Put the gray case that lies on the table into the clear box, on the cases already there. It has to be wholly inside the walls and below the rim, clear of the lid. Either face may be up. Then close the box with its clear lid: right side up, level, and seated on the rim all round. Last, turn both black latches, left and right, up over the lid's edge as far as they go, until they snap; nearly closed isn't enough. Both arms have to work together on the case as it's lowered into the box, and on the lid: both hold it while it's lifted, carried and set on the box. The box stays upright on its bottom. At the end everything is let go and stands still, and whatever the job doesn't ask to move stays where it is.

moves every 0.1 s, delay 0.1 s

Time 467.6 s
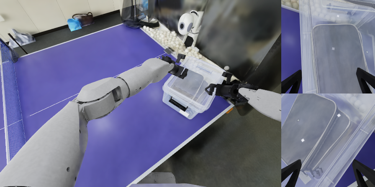C558 R610662362485579560598521497090e663584237 L567661397562571533567475430090e461599301 E500556

R479501500502500505500 L509497498501504498500
R479505498501499505500 L510498499501503498500
R481506500501498505500 L510501498
R484508500501497504500 L511504496
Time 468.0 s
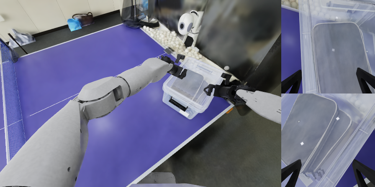C558 R609664362485578561597523495090e663585237 L566663398562572532565476428090e462598301 E500556

R485507501501497503500 L512504496
R484506500501497503500 L511504495
R484504501501497504500 L511503495
R484504501501497504500 L510503495
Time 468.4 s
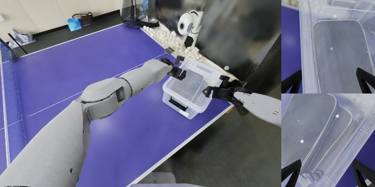C558 R609668362485578561597523495090e662587237 L566666398562571532565476428090e464599300 E500556

R484503501501497504500 L510503495
R484505501501497504500 L510504495
R484502501502498504500 L510502496
R484499501502498504500 L510499495
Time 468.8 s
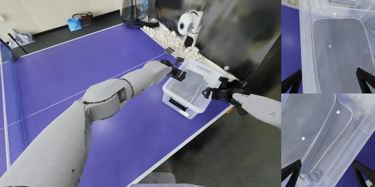C558 R609671362485578561597523495090e661588237 L567669398563571532565475428090e466600300 E500556

R484496501501497504500 L509497495
R484496501501497504500 L509497495
R483496501501497504500 L509497495
R483496501501497504500 L509497495
R484496501501497504500 L509497495
R484496501501497504500 L509497495
R484496501501497504500 L508497495
R483496501501497504500 L509497495
R484496501501497504500 L509497495
R484496501501497504500 L509497495
R483496501501497504500 L508497495
R484496501501497504500 L508497495
R488497499501497504500 L506497497
R492497497501497504500 L503496500
R496498495501497504500 L500496502
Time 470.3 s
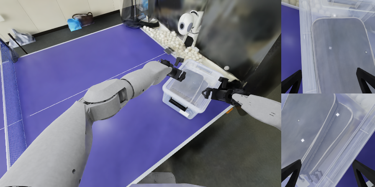C558 R609671362484577562597524495090e661588237 L567669398563571531564475427090e466600300 E500556

R500498494501498503500 L497495505
R503498492 L493495509
R507498491 L489495513
R510497490 L485494516
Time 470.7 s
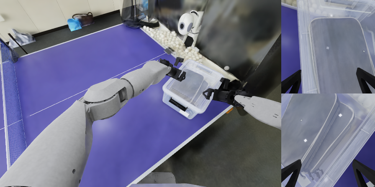C558 R609670360480575562596527498090e663586235 L567668397566570527561471426090e466599300 E500556

R512496490 L482493519503498502500
R512487492 L482483519503497502500
R510479494 L481475518503496503500
R506475502498503500500 L474474520503496503500
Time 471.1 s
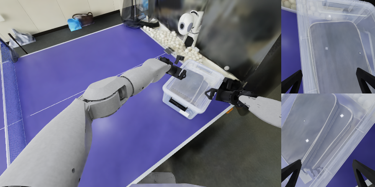C558 R611665358479575563596529498090e665583233 L568663397567569527560471425090e465597302 E500556

R506477508498506502500 L464475527503495503500
R503483515499509504500 L450487534504493505500
R501490518499510505500 L443495537504492505500
R498495518498509505500 L444499535504492505500
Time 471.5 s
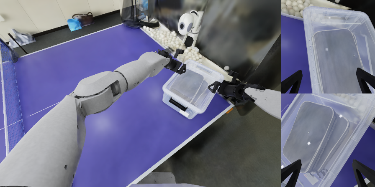C558 R612656364481574564593534488090e664582235 L561654403567569529561472425090e459594303 E500556

R498498518498509505500 L446505534504492504500
R500497518499510505500e490517509 L447508534504493504500e488502498
R501496518500510505500e490517508 L448510533504493505500
R499501515499509505500 L448516531504492505500
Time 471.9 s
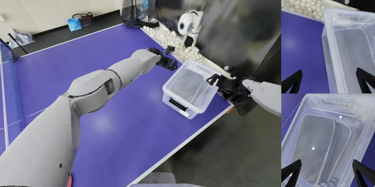C558 R610652372483573567588541477090e661587239 L550655410565569533564475427090e456593304 E500556

R499511510497509505500 L449521528504493505500
R499508512499508505500 L450521527503493505500
R499504514500508504500 L451523528503493505500
R501504514500508504500 L452523528504494505500
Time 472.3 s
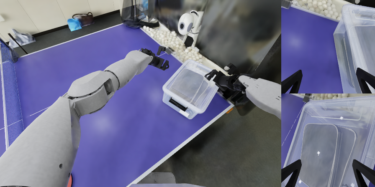C558 R609654379486572568580549466090e657593243 L536662418562569538568477430090e457594303 E500556

R500504513500507504500 L458523525504494505500
R500503513500507504500 L459523524503494504500
R501503514500508504500e487527506 L459523524503494504500
R501503514500508504500e488536506 L458523524503494506500
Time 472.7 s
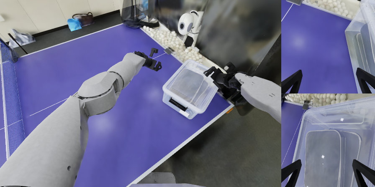C558 R609652385489569571573554458090e653599246 L526670423560569541570479432090e464596303 E500556

R497509512500507504500 L462520522503495505500
R495522506498506503500 L460519523504494505500
R495515510500506504500 L463515520504495504500
R499507515501508504500e486534509 L462514519503495504500
